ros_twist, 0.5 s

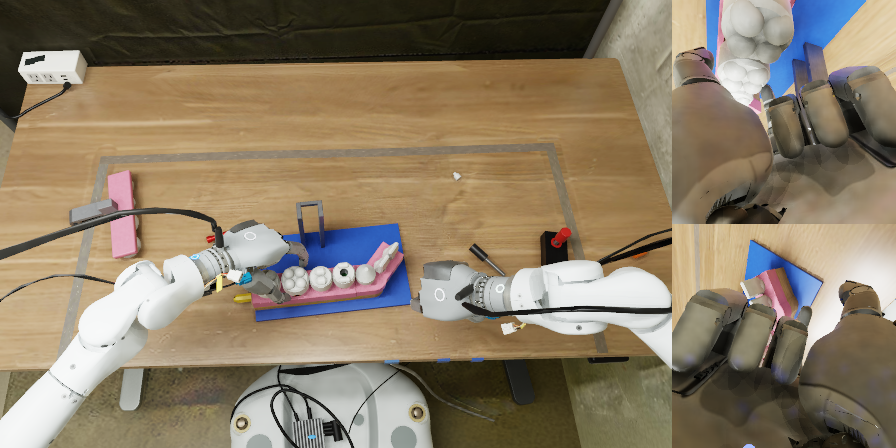R 363 -202 141, 37 -28 -89, -45 -89 9, 35, tips -65 -143 228, -62 -188 229, -31 -146 129, -10 -149 126, 9 -156 117. L 432 64 105, -12 -24 -96, 90 -44 0, 58, tips -58 131 220, -57 201 221, -20 149 122, 1 151 118, 20 157 110. Camera 107 0 1036, 42 -2 -91, -6 -100 0

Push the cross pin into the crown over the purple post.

right_twist: {linear: {x: 0.076, y: -0.270, z: 0.029}, angular: {x: -0.19, y: -0.32, z: -0.74}}
right_gripper: {position: 0.034}
right_thumb: {thumb_x: 0.000, thumb_y: 0.000, thumb_z: 0.000}
right_index: {index_x: 0.000, index_y: 0.000, index_z: 0.000}
right_middle: {middle_x: 0.000, middle_y: 0.000, middle_z: 0.000}
right_ring: {ring_x: 0.000, ring_y: 0.000, ring_z: 0.000}
right_little: {little_x: 0.000, little_y: 0.000, little_z: 0.000}
left_twist: {linear: {x: 0.000, y: 0.002, z: 0.015}, angular: {x: 0.00, y: 0.01, z: 0.00}}
left_gripper: {position: 0.061}
left_thumb: {thumb_x: 0.000, thumb_y: 0.000, thumb_z: 0.000}
left_index: {index_x: 0.000, index_y: 0.000, index_z: 0.000}
left_middle: {middle_x: 0.000, middle_y: 0.000, middle_z: 0.000}
left_ring: {ring_x: 0.000, ring_y: 0.000, ring_z: 0.000}
left_little: {little_x: 0.000, little_y: 0.000, little_z: 0.000}
